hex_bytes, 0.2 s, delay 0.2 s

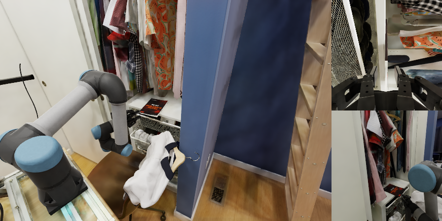R -196 634 889, 78 0 63, -1 -100 0, 32. Camera 636, -1 56 83, 100 1 0

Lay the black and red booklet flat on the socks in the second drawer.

8188038448008008009F6
